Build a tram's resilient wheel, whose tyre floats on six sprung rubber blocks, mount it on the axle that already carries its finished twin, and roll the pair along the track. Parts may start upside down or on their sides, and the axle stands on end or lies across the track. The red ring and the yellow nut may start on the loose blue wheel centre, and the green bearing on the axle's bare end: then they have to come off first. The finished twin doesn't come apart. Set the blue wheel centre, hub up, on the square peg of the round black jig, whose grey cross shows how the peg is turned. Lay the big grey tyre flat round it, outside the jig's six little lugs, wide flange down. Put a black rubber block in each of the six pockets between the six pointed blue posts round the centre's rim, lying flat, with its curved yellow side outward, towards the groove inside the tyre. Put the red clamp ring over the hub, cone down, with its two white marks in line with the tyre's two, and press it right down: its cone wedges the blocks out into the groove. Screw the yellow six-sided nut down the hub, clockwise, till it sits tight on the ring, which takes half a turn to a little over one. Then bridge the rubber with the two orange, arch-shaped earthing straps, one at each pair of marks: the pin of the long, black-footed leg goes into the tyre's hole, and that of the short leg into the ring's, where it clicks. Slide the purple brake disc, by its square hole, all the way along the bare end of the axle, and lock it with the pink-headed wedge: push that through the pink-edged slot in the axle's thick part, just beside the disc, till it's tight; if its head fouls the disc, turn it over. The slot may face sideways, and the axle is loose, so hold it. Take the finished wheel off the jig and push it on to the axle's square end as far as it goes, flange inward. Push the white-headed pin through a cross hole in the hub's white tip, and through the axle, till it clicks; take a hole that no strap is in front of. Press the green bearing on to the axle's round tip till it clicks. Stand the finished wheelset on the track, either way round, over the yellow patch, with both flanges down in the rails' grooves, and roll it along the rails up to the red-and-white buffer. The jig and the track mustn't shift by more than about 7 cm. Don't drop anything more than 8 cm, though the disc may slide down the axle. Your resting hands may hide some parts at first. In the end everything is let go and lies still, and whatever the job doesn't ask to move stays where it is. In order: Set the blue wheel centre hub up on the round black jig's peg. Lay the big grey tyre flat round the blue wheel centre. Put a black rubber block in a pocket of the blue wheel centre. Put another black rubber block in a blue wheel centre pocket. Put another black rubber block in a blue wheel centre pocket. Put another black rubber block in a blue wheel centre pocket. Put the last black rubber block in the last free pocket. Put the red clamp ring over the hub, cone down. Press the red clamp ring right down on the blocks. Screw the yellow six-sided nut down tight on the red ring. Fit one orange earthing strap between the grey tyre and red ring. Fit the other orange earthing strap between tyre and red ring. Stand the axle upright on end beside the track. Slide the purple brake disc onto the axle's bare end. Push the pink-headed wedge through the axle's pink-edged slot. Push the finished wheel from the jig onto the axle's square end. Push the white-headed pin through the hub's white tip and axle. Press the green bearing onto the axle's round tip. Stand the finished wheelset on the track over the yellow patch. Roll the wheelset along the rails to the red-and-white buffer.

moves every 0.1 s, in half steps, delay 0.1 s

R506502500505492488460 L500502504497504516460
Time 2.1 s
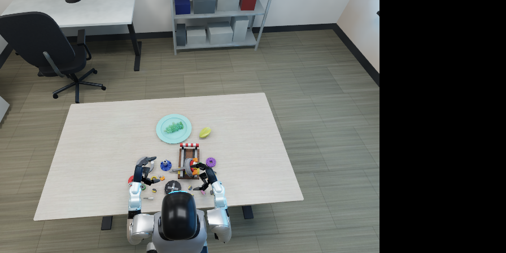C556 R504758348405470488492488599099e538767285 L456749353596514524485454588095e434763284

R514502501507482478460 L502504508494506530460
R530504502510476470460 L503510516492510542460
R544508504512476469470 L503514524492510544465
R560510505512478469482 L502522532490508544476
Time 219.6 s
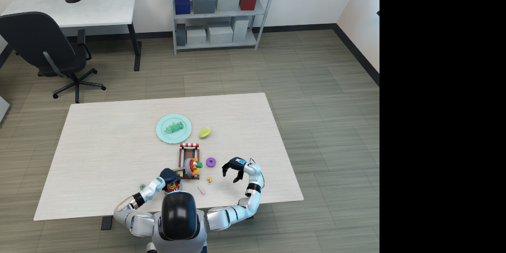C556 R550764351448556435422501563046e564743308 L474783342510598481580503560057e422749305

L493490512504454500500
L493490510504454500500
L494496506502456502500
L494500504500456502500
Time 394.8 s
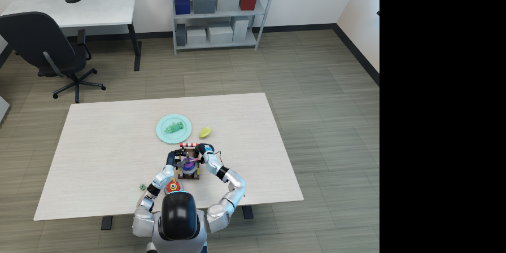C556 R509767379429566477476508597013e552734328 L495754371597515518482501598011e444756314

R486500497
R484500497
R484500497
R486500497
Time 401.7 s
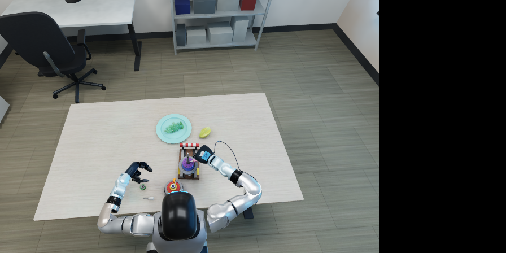C556 R517751367498599488412504548075e564719318 L442763350583552481521502598045e410738292

R503498490523482487500 L429492478521524521505
R501500488523480487500 L427494476521528525505
R501502490520484491500 L439492481519524521505
R497500490524482493500 L441492483519526523505
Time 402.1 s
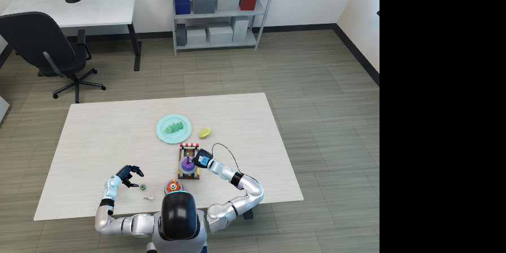C556 R516751364506600502407505537075e565718315 L430766345573562473534501594045e409736290

R495500490528478493500 L441494483519528527505
R493496490534476498500 L449492485520532531505
R488498491536476502500 L463492488518534533505
R486498493538478510500 L480486497515524523505
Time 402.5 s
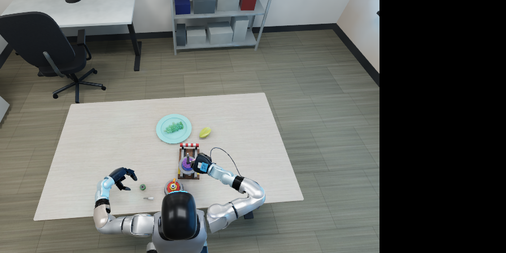C556 R514751362507598520403502523075e567719313 L421767341559573466547503588045e409736292

R484496497537478514500 L490486501511514513505
R486496501537480520500 L496484504510508505505
R484498503535480524500 L498482506510506503505
R482502507533482526500 L498482506510504501505
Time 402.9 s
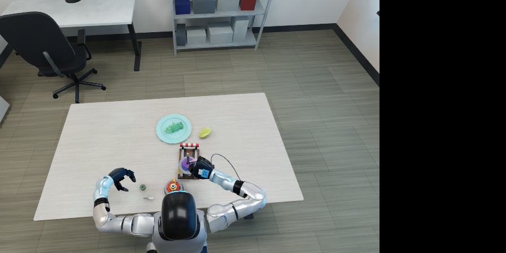C556 R511750360493591541401489507075e568721311 L419768340551578463553505585045e409735293

R481506513533484528500 L498482506510504501505
R483514521527488525500 L498480508510504501505
R489520523521492521500 L498482508510504501505
R493520524515496515500e488544507 L498482508510504501505
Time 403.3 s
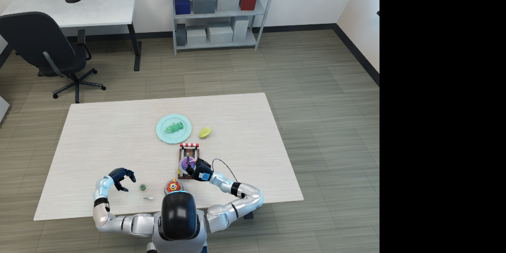C556 R506752361472579554404472492075e566727313 L419768340551578463553506585045e409735293

R499520520508500506500e490534503 L500480508512504501505
R503514518 L500480506512506501505
R503510516 L500480506512506501505
R503514514 L500480508512504501505
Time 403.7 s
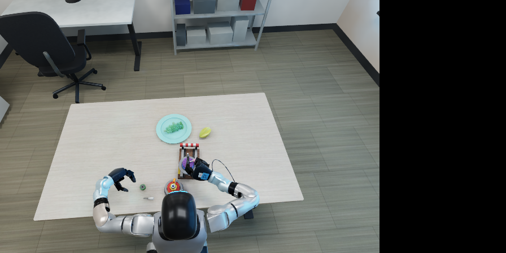C556 R504755364468575557406468489075e564733315 L419768340551578463553506585045e409735293

R503516512 L498480508510504501505
R503516512 L498480508510504501505
R503512510 L498480508512504501500
R506508506 L500480508512504501500
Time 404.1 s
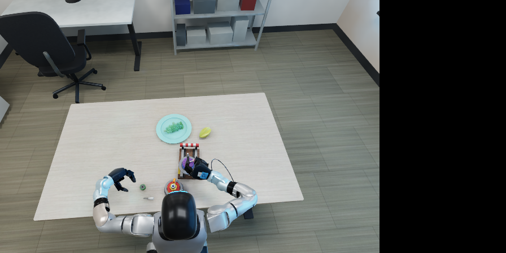C556 R504757366468575558406468489075e563735316 L419768340551578462553506584045e409735293

R506506502 L500480508512504501500
R504506500 L500480508512504501500
R506504500 L498480508510504501500
R506504500 L498480508510504501500
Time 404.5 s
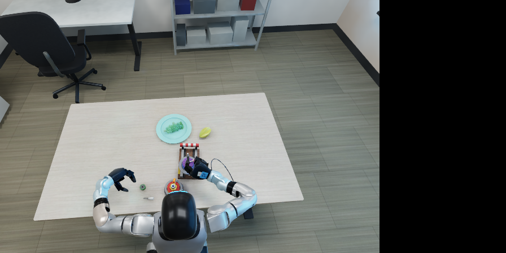C556 R504757366468575558406468489075e562735316 L419768340551578463553506584045e409735293

R506504500 L498480508510504501500
R506504500 L498480508512504501500
R506504500 L500480508512504501500
R506504500 L499480510512504501500
R506504500 L498480508510504501500
R506504500 L498480508510504501500
R504504500 L498480508510504501500
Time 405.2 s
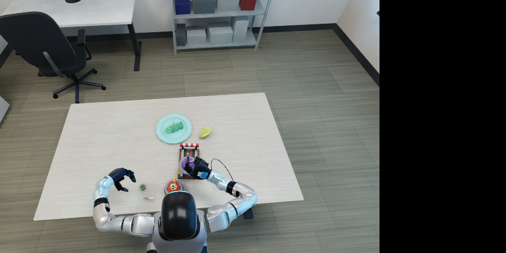C556 R504757366468575558406468489075e562735316 L419768340551578463553506584045e409735293

R504502500 L500480508512504501500
R504502502 L500480508512504501500
L499480510512504501500
L497480510512504501500
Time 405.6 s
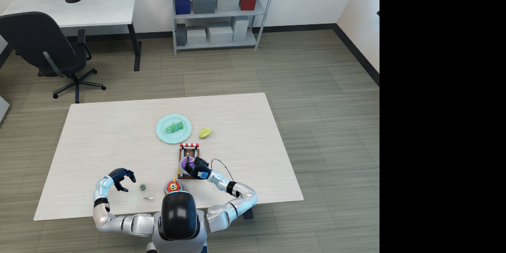C556 R504758366468575558406469489075e562735316 L419768340551578462553506584045e409735293

L497480510510504501500
L498480508510504501500
L500482506510504501500
L500482506512504501500
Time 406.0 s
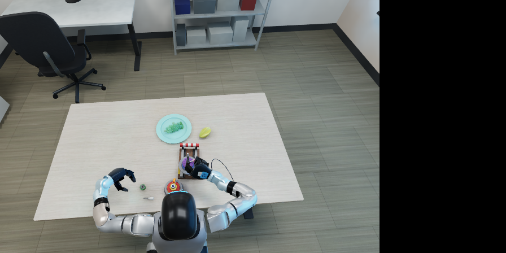C556 R504758366468575558406469489075e562735316 L419768340551578463553506584045e409735293

L500480508512504501500
L499480510512504501500
L500480508512504501500
R500502502500494500500 L500480508512504501500
R500504504500490500500 L500480508512504501500
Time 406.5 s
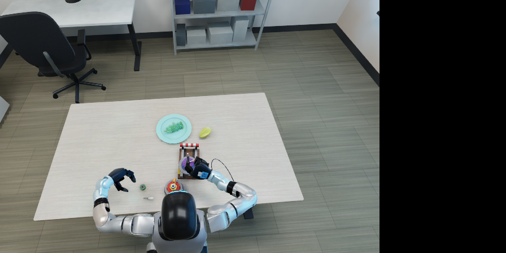C556 R504758366468575558406469489075e562735316 L419768340551578463553506585045e409735293

R497510512500492500500 L497478510512504501500
R493514516 L497478510510504501500
R489518515 L500482508510504501500
R491518518 L498484506508502500500
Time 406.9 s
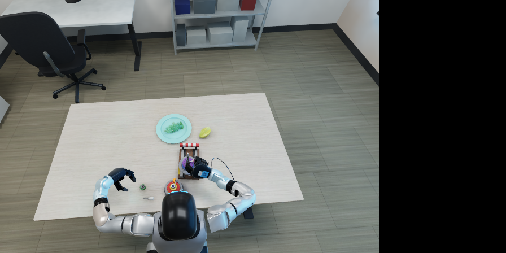C556 R504760368466575556406468485075e561736317 L419768340550578463554505584045e409735293

R491518518 L498486506508502500500
R493518518 L500486506508502498500
R495510512 L500486506508502498500
R495508512 L500486506508502498500
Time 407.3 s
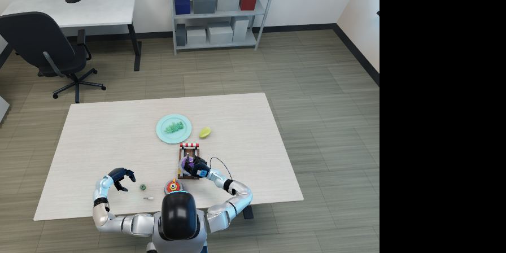C556 R502764370466575556406468485075e558739319 L419768340550578463554505584045e409735293

R493508512 L500486506508502498500
R491510512 L500486506508502500500
R496504508 L500488506506502500500
R498500504 L500492504
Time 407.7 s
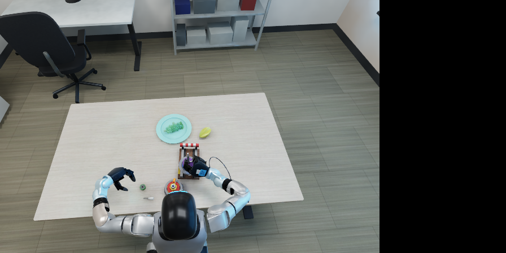C556 R502766372466575556406468486075e557740320 L419767340550579464554503584045e409735293

R496496502502500500484 L500494504
R496496502502500500484 L500494502
R492496502500500500481 L500494502
R488494501500500502487 L500496502
